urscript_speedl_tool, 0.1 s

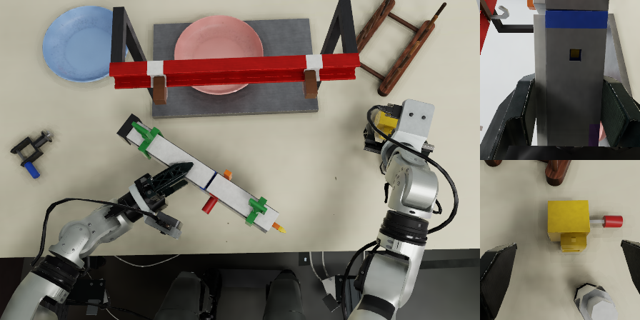R 292 753 278, 18 70 69, 96 1 -26, 83. L -89 701 188, 83 -3 56, 1 100 3, 41. Camera 830, 0 96 28, 100 0 0

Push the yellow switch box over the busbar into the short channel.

speedl(in_tool([-0.011, 0.000, 0.075, 0.00, 0.00, 0.00]), a=5) # right
rq_move(21) # right
speedl(in_tool([0.000, 0.000, 0.000, 0.00, 0.00, 0.00]), a=5) # left
rq_move(255) # left
